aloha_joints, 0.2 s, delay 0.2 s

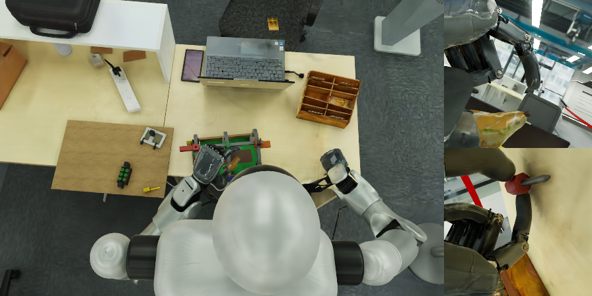R joints -27 -43 49 -84 70 27 15, 357 -377 11, 9 -51 -86, 88 44 -18, 15, tips 29 114 123, 18 135 132, 2 107 74, -19 110 78, -39 109 74. L joints -8 5 -39 -111 -70 19 -4, 303 6 334, 56 -74 -38, -60 -4 -80, 27, tips 55 -112 114, 58 -146 129, 28 -105 67, 7 -114 72, -12 -119 68. Camera -21 46 1323, 33 1 -94, 3 -100 0
[-0.134, 0.093, -0.689, -1.945, -1.216, 0.327, -0.076, 0.28, 0.055, -0.112, 0.114, 0.058, -0.146, 0.129, 0.028, -0.105, 0.067, 0.007, -0.114, 0.072, -0.012, -0.119, 0.068, -0.476, -0.745, 0.864, -1.468, 1.217, 0.463, 0.263, 0.16, 0.029, 0.114, 0.123, 0.018, 0.135, 0.132, 0.002, 0.107, 0.074, -0.019, 0.110, 0.078, -0.039, 0.109, 0.074]

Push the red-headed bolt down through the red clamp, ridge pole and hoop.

[-0.133, 0.100, -0.727, -1.945, -1.238, 0.373, -0.084, 0.34, 0.055, -0.113, 0.114, 0.058, -0.146, 0.129, 0.028, -0.105, 0.067, 0.007, -0.114, 0.072, -0.012, -0.119, 0.068, -0.476, -0.745, 0.864, -1.468, 1.217, 0.463, 0.263, 0.00, 0.029, 0.114, 0.123, 0.018, 0.135, 0.132, 0.002, 0.107, 0.074, -0.019, 0.110, 0.078, -0.039, 0.109, 0.074]
